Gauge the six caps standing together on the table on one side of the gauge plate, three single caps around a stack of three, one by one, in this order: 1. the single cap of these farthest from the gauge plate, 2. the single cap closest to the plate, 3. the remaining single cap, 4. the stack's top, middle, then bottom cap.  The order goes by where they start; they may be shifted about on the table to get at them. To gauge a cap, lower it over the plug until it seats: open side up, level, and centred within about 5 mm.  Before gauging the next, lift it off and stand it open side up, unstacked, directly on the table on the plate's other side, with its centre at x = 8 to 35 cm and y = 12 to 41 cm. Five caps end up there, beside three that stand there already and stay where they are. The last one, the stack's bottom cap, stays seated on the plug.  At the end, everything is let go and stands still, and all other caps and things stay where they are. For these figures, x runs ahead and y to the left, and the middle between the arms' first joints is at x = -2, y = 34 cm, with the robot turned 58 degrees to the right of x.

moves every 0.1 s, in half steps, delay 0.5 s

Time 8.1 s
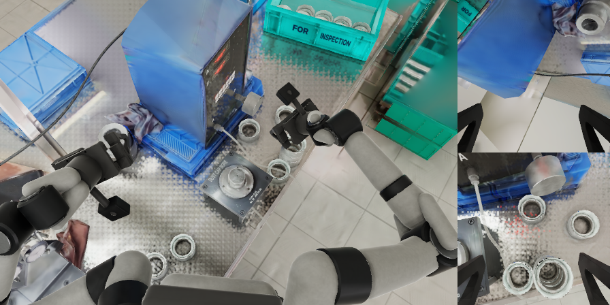C565 R539729381459579546574500567089e594679285 L442669332510562578412542478089e393700249

R509550553504514502500
R507548554504514504500
R509546555504516504500
R511544557504518502500
R501522538504510502500
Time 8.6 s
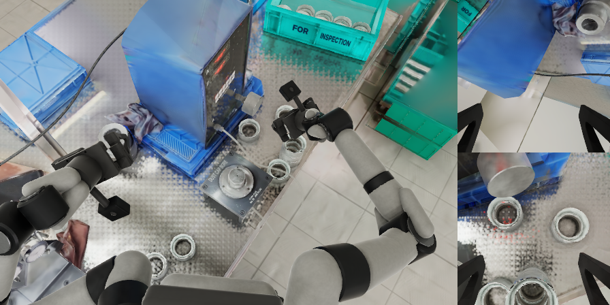C565 R544744393466579550582500557089e587689292 L442669332510562578412542478089e393700249

R499520532504510502500
R505520538504512502500
R507522540504514502500
R498510524504506502500
R500504522506506501500
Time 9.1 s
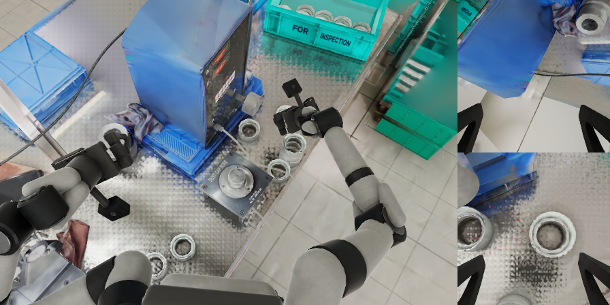C565 R546757404472579554589500546089e579696299 L442669332510562578412542478089e393700249

R506508524504508502500
R508512521502508500500
R502510518502506500500
R500502520504506502500
R504502520504506502500
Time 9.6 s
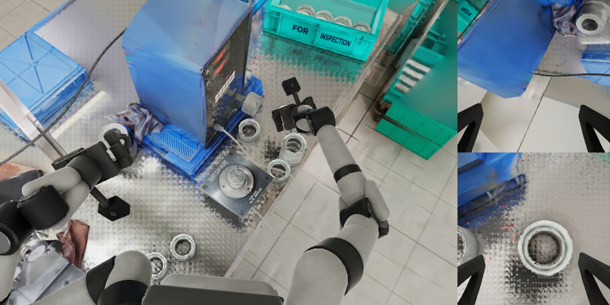C565 R547761410475578558592500540089e572699303 L442669332510562578412542478089e393700249

R506504518504506502500
R503504516504506502500
R501498514
R501496510
R503494508
